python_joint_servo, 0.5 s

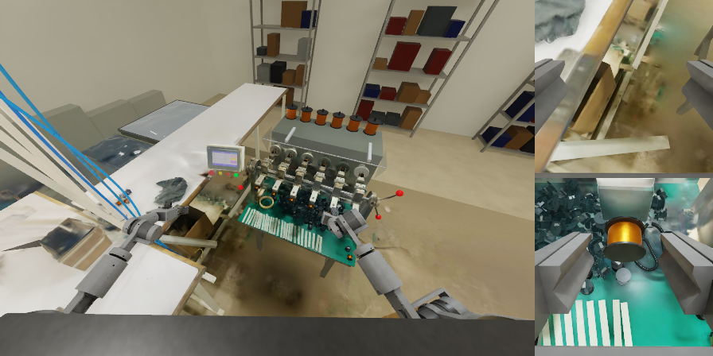R joints 111 -98 -91 -78 -32 65 50, 649 -324 235, 65 -28 -71, -39 -92 1, 46. L joints 79 95 -97 -81 11 45 -18, 688 480 236, 73 1 -69, 0 -100 0, 74. Torso joints 205. Base. Camera 106 0 1036, 71 1 -70, 1 -100 0
right.servo_j([1.934, -1.707, -1.582, -1.367, -0.559, 1.135, 0.865])
right.gripper.move(0.046)
left.servo_j([1.375, 1.666, -1.692, -1.415, 0.199, 0.779, -0.310])
left.gripper.move(0.074)
torso.move(0.205)
base.move(0.000, 0.000, 0.000)

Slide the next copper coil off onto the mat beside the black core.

right.servo_j([1.942, -1.700, -1.593, -1.367, -0.553, 1.144, 0.876])
right.gripper.move(0.027)
base.move(0.000, 0.000, -0.001)
